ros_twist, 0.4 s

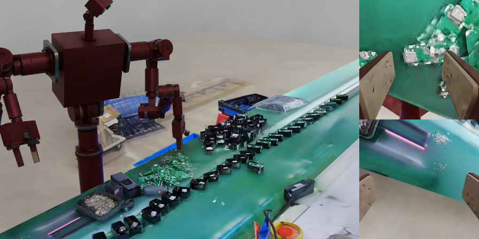R 488 -413 228, 46 3 -89, 57 -78 27, 74. L 354 334 51, 9 0 -100, 74 -67 6, 38. Base. Head 44 51. Camera 1852 -705 854, -77 54 -34, 57 82 0

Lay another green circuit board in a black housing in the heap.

right_twist: {linear: {x: 0.000, y: 0.000, z: 0.000}, angular: {x: 0.00, y: 0.00, z: 0.00}}
right_gripper: {position: 0.074}
left_twist: {linear: {x: -0.158, y: 0.033, z: -0.012}, angular: {x: -0.04, y: 0.19, z: 0.46}}
left_gripper: {position: 0.039}
cmd_vel: {linear: {x: 0.000, y: 0.000}, angular: {z: 0.000}}
head: {pan: 0.00, tilt: 0.00}
